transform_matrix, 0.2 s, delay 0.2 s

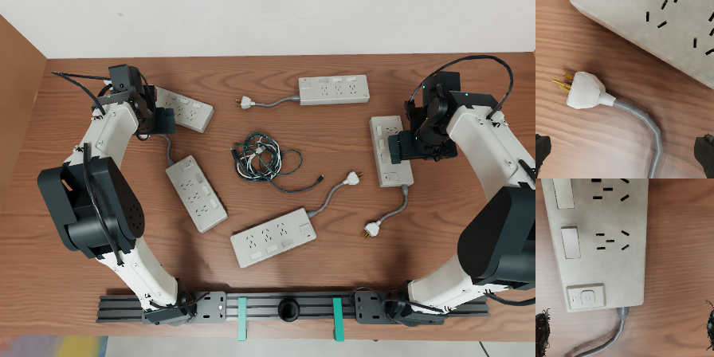R 358 -315 115, 9 -15 -98, 4 -99 16, 91. L 470 373 85, 34 20 -92, 13 -98 -17, 92. Camera 75 31 788, 32 3 -95, 0 -100 -3
right matrix: 0.995 0.043 0.088 0.358 0.057 -0.986 -0.154 -0.315 0.080 0.158 -0.984 0.115; gripper: 0.091
left matrix: 0.930 0.134 0.343 0.470 0.066 -0.977 0.203 0.373 0.362 -0.166 -0.917 0.085; gripper: 0.092

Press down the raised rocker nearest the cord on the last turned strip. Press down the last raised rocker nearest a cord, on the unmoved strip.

right matrix: 0.991 0.045 0.128 0.359 0.065 -0.986 -0.154 -0.314 0.119 0.161 -0.980 0.127; gripper: 0.092
left matrix: 0.908 0.152 0.391 0.473 0.068 -0.973 0.220 0.369 0.414 -0.174 -0.894 0.108
